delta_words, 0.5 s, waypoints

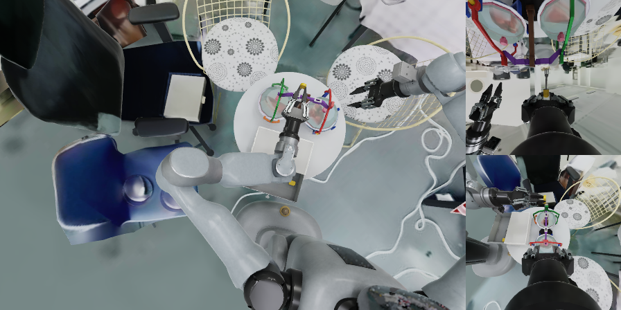R 419 872 304, -40 91 9, 25 1 97, 44. L 240 845 337, 28 2 96, -96 -3 28, 19. Camera 1141, 0 99 12, 100 0 0

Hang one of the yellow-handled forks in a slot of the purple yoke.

R tipaway 0 open 1 L right 1 down 8 away 7 tipaway 1 ccw 2 tipright 2 close 19
